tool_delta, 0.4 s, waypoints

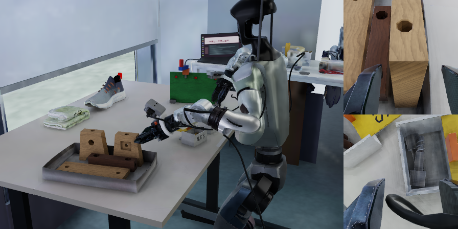R 180 466 1505, -45 84 -31, -37 15 92, 41. L -98 456 1094, -84 49 23, 26 0 96, 44. Camera 549, 0 33 94, 100 0 0

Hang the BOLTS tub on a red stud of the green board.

R499511492497527489524 L531502463490500506501
